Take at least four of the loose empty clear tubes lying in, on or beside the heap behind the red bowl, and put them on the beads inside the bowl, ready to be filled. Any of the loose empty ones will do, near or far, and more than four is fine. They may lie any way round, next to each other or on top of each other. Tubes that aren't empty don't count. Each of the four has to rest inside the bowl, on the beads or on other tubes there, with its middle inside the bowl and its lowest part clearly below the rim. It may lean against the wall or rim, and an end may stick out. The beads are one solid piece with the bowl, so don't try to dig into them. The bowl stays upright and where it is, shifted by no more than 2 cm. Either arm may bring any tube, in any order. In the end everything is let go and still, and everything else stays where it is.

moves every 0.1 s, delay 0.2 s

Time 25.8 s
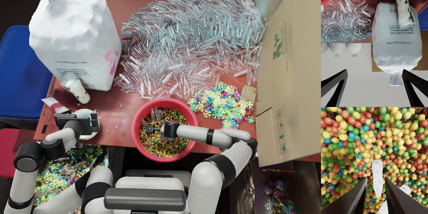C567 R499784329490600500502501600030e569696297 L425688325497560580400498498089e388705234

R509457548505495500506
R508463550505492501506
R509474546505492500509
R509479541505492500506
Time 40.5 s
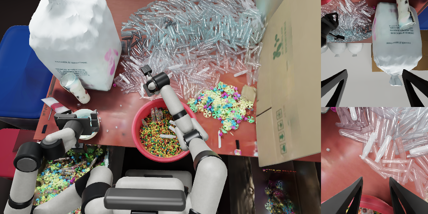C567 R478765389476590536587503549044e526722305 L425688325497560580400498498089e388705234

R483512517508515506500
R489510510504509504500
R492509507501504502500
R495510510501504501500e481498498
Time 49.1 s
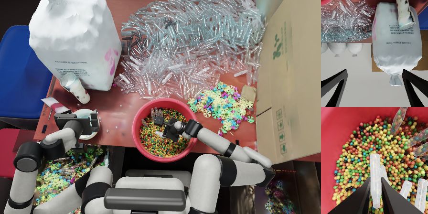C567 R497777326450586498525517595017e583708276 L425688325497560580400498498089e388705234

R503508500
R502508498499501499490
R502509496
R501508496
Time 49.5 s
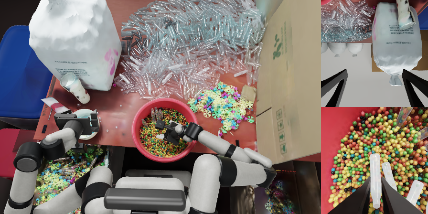C567 R499781325450587497526518595017e584707276 L425688325497560580400498498089e388705234

R501508496e500496502
R501508497e500495503
R501505499
R500502501
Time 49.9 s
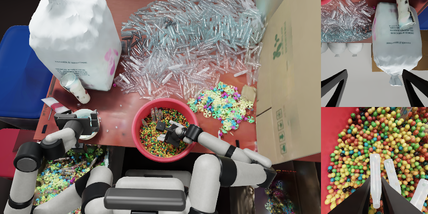C567 R499785322451587496526519595017e584707276 L425688325497560580400498498089e388705234

R499501500500500501514
R500501500500500500514
R500501500500500500512
hold
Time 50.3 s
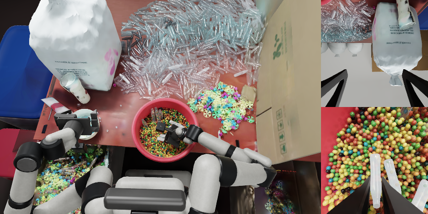C567 R499785323450587497526518595028e584707276 L425688325497560580400498498089e388705234

hold
hold
hold
hold
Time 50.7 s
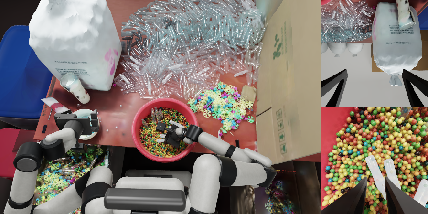C567 R499785323450587497526518595030e584705276 L425688325497560580400498498089e388705234

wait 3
R502488502
R504477504
R511465512500500500509
R520460520501501499509
R526460524501501498515
R526462523500501498511e508459503
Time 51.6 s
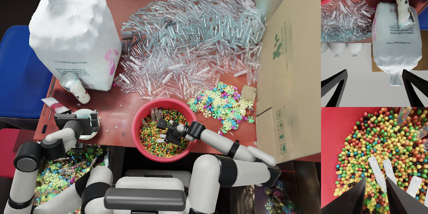C567 R502773327449586497526518595038e586698277 L425688325497560580400498498089e388705234

R527464524500501498508e506460502
R528464528
R527466527
R528467528
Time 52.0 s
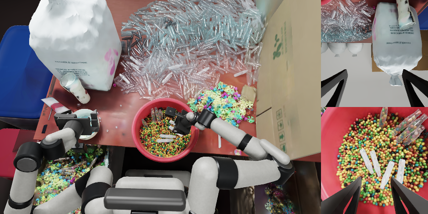C567 R512759336451587497526518595050e589685277 L425688325497560580400498498089e388705234

R517479518
R506492507
R498500497
R498501497
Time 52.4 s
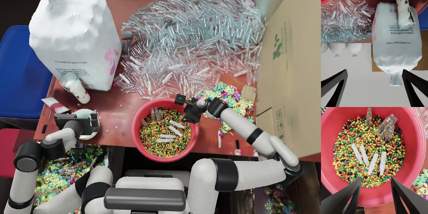C567 R520751344452588499528516595050e590679277 L425688325497560580400498498089e388705234

R497500497
R497500497
R498500498
hold
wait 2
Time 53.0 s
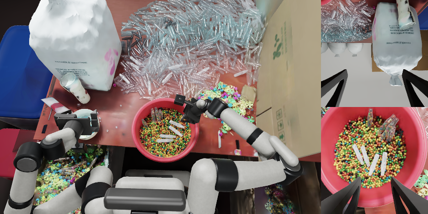C567 R520751343451587498527517595050e590679277 L425688325497560580400498498089e388705234

hold
hold
hold
hold
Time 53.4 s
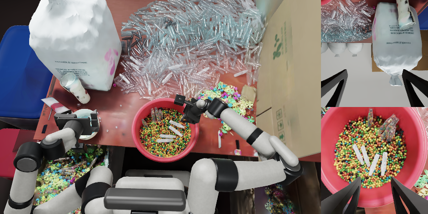C567 R520751343451587498527517595050e590679277 L425688325497560580400498498089e388705234

hold
hold
hold
hold
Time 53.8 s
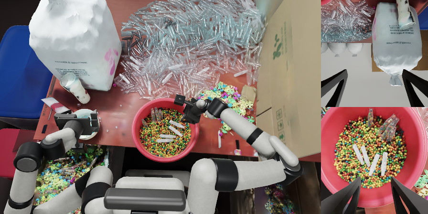C567 R520751343451587498527517595050e590679277 L425688325497560580400498498089e388705234

hold
hold
hold
hold
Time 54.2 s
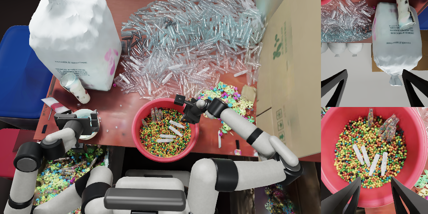C567 R520751343451587498527517595050e590679277 L425688325497560580400498498089e388705234

done
